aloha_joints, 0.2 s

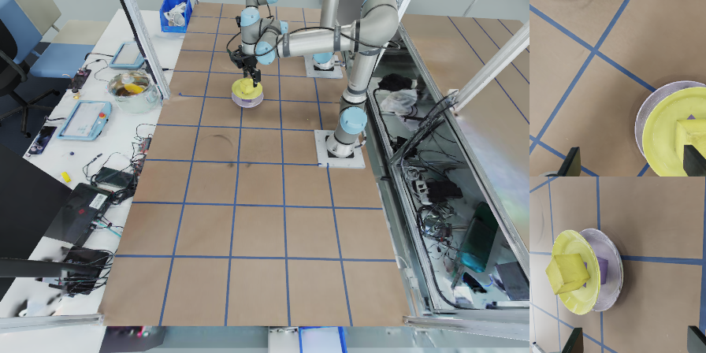R joints 68 -82 114 -104 -51 -28, 504 -246 172, 0 68 -73, -1 -73 -68, 88. L joints -102 -98 -99 -73 91 -48, 495 128 229, 0 0 -100, 57 -82 0, 87. Camera 455 1136 1013, -4 -50 -87, -100 0 5
[-1.788, -1.711, -1.725, -1.270, 1.582, -0.831, 0.99, 1.195, -1.440, 1.986, -1.814, -0.883, -0.491, 1.00]

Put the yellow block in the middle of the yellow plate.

done
